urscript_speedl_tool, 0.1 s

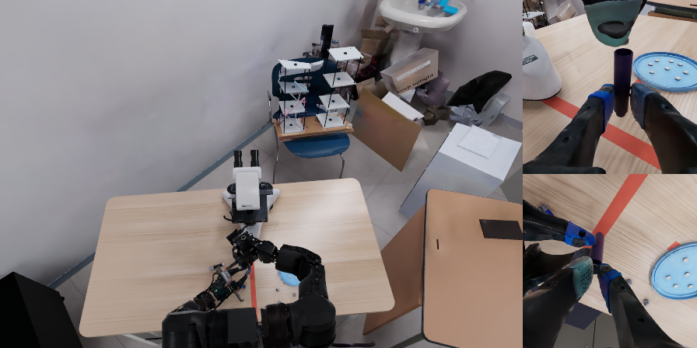R -78 1158 382, -1 100 1, 79 0 61, 8. L -80 1207 372, 79 0 61, 61 0 -79, 13. Camera 1285, -2 83 56, 100 2 0

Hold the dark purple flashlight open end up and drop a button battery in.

speedl(in_tool([0.000, 0.000, 0.000, 0.00, 0.00, 0.00]), a=5) # right
rq_move(245) # right
speedl(in_tool([0.000, 0.000, 0.000, 0.00, 0.00, 0.00]), a=5) # left
rq_move(255) # left
